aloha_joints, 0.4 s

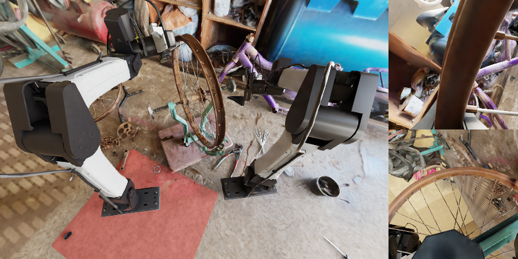R joints -23 98 65 -32 -71 48, 383 -217 379, 49 82 -29, -47 -4 -88, 98. L joints -13 103 83 20 59 52, 445 -19 547, 31 -95 0, -59 -19 -79, 14. Camera -60 -3 790, 51 -6 -86, -12 -99 0
[-0.223, 1.796, 1.441, 0.345, 1.027, 0.911, 0.15, -0.397, 1.712, 1.129, -0.555, -1.246, 0.845, 1.00]

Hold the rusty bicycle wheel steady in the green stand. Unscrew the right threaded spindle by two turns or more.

[-0.223, 1.796, 1.441, 0.345, 1.027, 0.911, 0.00, -0.297, 1.671, 1.393, -1.023, -0.713, 0.970, 1.00]
